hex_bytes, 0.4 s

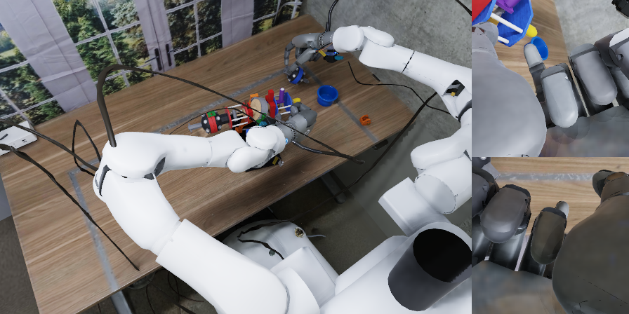R 185 878 861, -32 93 -19, 5 -18 -98, 33, tips -60 -132 236, -57 -175 237, -24 -130 145, -1 -129 144, 15 -131 138. L 154 844 634, -25 35 90, 96 -3 28, 32, tips -56 148 222, -56 189 221, -26 152 124, -7 162 127, 13 158 114. Camera 1093, 0 87 50, 100 0 0

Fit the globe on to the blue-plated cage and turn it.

A4678E8317FB72C983A00800800800800800800800800800800800800800800800800800800800800800A3A800800800800800800800800800800800800800800800
